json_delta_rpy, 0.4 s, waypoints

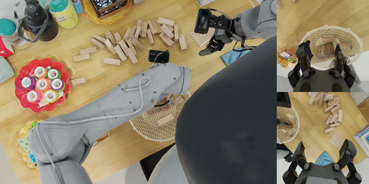R 359 -281 172, 39 41 -82, 72 -69 0, 119. L 299 -64 86, 11 1 -99, -60 -80 -7, 76. Camera 185 83 946, 16 -10 -98, -52 -85 0

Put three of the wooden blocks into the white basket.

{"right": {"position": {"x": -0.2, "y": 0.2, "z": -0.1}, "rotation": {"roll": -0.1, "pitch": 0.0, "yaw": 0.0}, "grip": 1.00}, "left": {"position": {"x": 18.2, "y": 60.0, "z": 45.8}, "rotation": {"roll": -7.6, "pitch": -6.2, "yaw": -3.0}}}
